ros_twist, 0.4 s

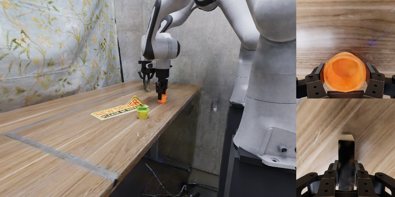R 640 -342 68, 1 0 -100, -76 -65 -1, 19. L 425 -93 35, 0 0 -100, 0 -100 0, 54. Camera 119 753 254, 41 -88 -25, -91 -42 0

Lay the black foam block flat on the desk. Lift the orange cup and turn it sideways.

right_twist: {linear: {x: -0.072, y: 0.047, z: 0.078}, angular: {x: 0.32, y: -0.25, z: 0.13}}
right_gripper: {position: 0.000}
left_twist: {linear: {x: 0.003, y: -0.001, z: 0.047}, angular: {x: -0.22, y: 0.00, z: 0.00}}
left_gripper: {position: 0.014}
